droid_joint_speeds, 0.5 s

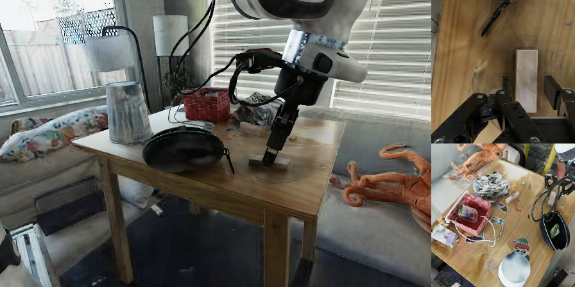R joints -8 7 -19 -118 11 112 31, 468 -196 29, -13 24 -96, 89 45 -1, 44. Camera 97 -441 231, 62 68 -38, 73 -68 -2

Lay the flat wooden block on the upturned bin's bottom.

[0.00, 0.01, 0.00, 0.00, 0.00, 0.00, 0.00, 0.49]
